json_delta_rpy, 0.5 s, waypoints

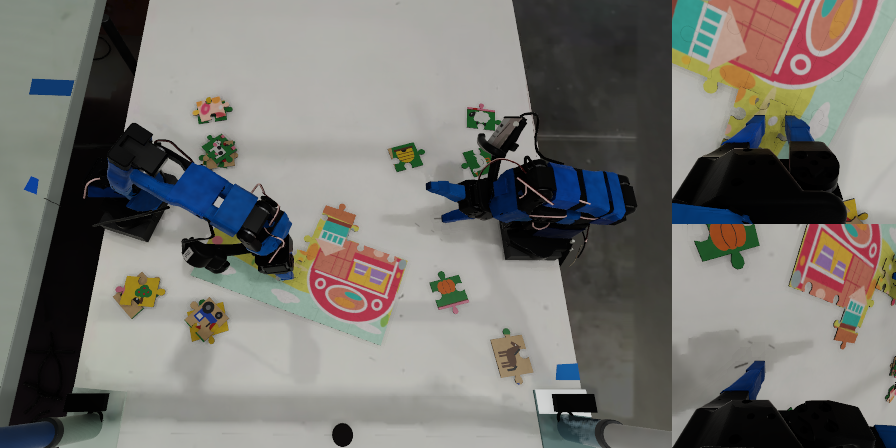R -4 -168 58, -2 58 -82, -7 81 58, 114. L -105 61 27, -7 -18 -98, -99 -14 10, 16. Camera -262 -18 636, 37 2 -93, 8 -100 1

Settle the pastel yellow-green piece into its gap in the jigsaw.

{"left": {"position": {"x": -3.1, "y": 0.8, "z": 11.1}, "rotation": {"roll": 3.9, "pitch": 2.0, "yaw": 20.9}, "grip": 0.29}}
